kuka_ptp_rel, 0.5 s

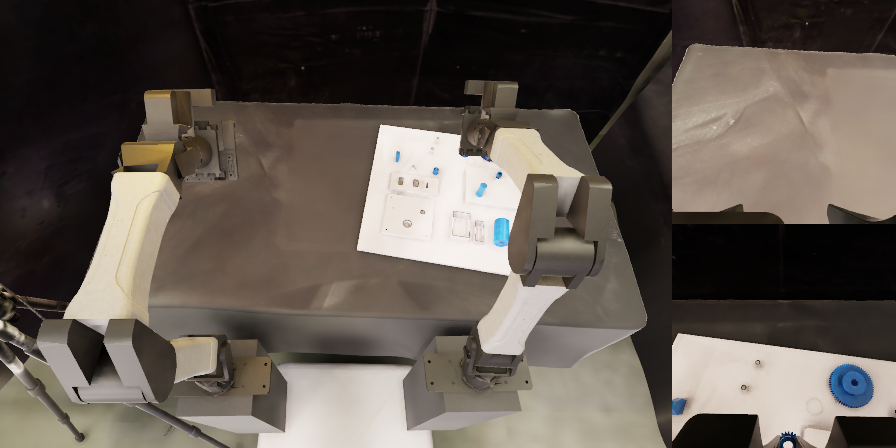R joints -4 103 75 -15 0 0, 470 -285 102, 73 -5 -68, -8 -100 -1, 12. L joints -1 73 72 -43 -1 -1, 333 248 212, 72 0 -69, 0 -100 0, 73. Camera -145 14 821, 51 0 -86, -1 -100 -1

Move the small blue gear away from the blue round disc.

R: PTP_REL {A1 7.99, A2 -11.62, A3 -11.74, A4 -0.21, A5 3.63, A6 3.95}
R: GRIP(0.0)
